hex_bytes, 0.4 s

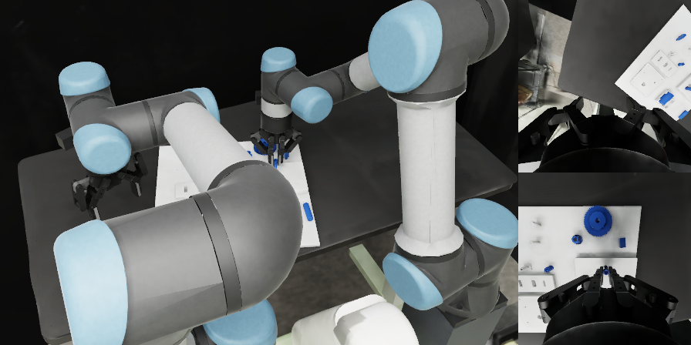R 41 915 1035, 0 100 0, 100 0 8, 11. L -280 766 732, 0 100 0, 72 0 69, 85. Camera 974, 0 68 73, 100 0 0

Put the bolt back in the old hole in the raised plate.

8037FD820800800800FFF800800800800800800003
